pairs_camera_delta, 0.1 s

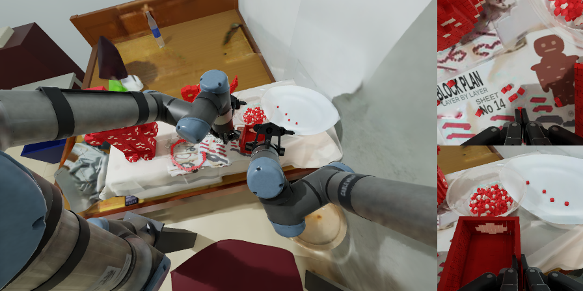R 171 -8 645, 25 -25 94, 96 16 -21, 7. L 30 -19 716, 13 48 87, 93 23 -27, 5. Camera 654, -14 -46 -88

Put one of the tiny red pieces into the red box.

R: position x=+0 y=+0 z=+0 grip=-7 | L: position x=+1 y=-11 z=-19 rotation rx=+0.6 ry=+3.9 rz=+8.1 grip=-5
